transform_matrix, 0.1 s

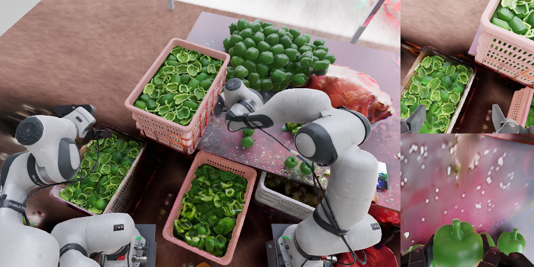R 587 -147 90, 9 -16 -98, 95 -28 13, 60. L 346 441 390, 45 -2 -89, 2 -100 3, 89. Camera -82 37 1186, 48 1 -88, 0 -100 -1
right matrix: 0.298 0.951 0.086 0.587 0.946 -0.282 -0.161 -0.147 -0.129 0.129 -0.983 0.090; gripper: 0.060
left matrix: 0.894 0.015 0.448 0.346 0.025 -1.000 -0.016 0.441 0.447 0.026 -0.894 0.390; gripper: 0.089

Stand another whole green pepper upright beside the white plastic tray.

right matrix: 0.534 0.843 0.065 0.555 0.845 -0.529 -0.079 -0.172 -0.032 0.097 -0.995 0.142; gripper: 0.021
